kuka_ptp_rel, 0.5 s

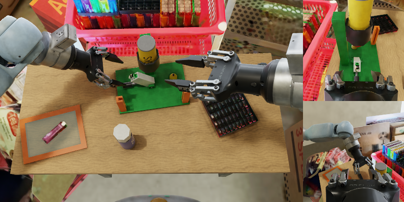R joints -108 -7 93 130 99 -33 -20, 380 -54 856, 33 83 -45, 89 -43 -13, 49. L joints -8 -35 36 -96 -35 36 58, 489 84 623, 9 -64 -76, -99 -13 -1, 69. Camera 136 -29 1364, 34 4 -94, -1 -100 -4

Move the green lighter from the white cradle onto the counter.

R: GRIP(50.1)
L: PTP_REL {A1 -2.36, A2 0.45, A3 3.14, A4 -0.08, A5 -1.96, A6 -0.68, A7 -1.29}
L: GRIP(70.3)
